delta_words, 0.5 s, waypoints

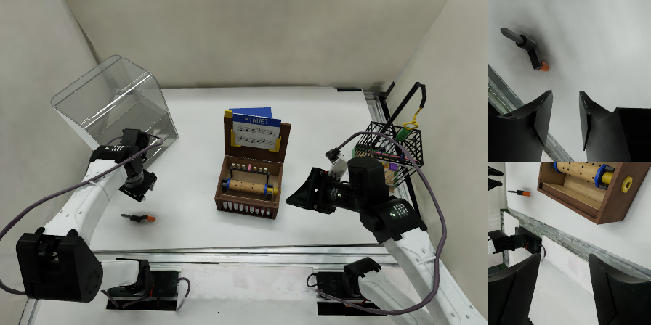R 135 662 264, -68 58 46, 69 71 13, 56. L -312 752 328, -33 93 16, 44 -1 90, 31. Camera 882, -1 87 50, 100 1 0

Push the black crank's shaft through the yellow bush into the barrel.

R right 0 open 1 L left 43 down 24 near 45 tipnear 6 ccw 17 tipright 17 open 1
